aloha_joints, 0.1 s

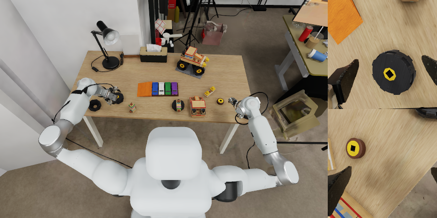R joints -34 26 15 103 146 -10 81, 542 -422 99, 47 -3 -88, -77 -49 -40, 100. L joints -27 -28 62 -72 -7 -21 58, 627 362 98, 41 -32 -85, -78 37 -51, 80. Camera -171 20 1177, 55 2 -84, 2 -100 -1
[-0.474, -0.484, 1.089, -1.263, -0.122, -0.363, 1.014, 0.79, -0.596, 0.445, 0.264, 1.795, 2.547, -0.175, 1.406, 0.99]

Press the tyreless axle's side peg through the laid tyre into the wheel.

[-0.480, -0.420, 1.099, -1.403, 0.092, -0.510, 0.898, 0.75, -0.437, 0.468, 0.096, 1.709, 2.437, -0.221, 1.504, 1.00]
